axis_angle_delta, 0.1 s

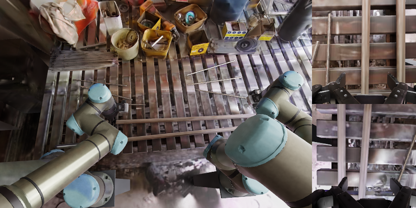R 324 -471 80, 2 0 -100, 100 6 2, 88. L 326 241 69, 0 0 -100, -100 3 0, 87. Camera 13 50 976, 39 -3 -92, -7 -100 0

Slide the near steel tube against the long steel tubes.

right position: -0.8 0.2 -1.3; rotation: 0.05 0.27 -0.96 4.1
left position: 0.0 0.0 0.0; gripper: 8.8
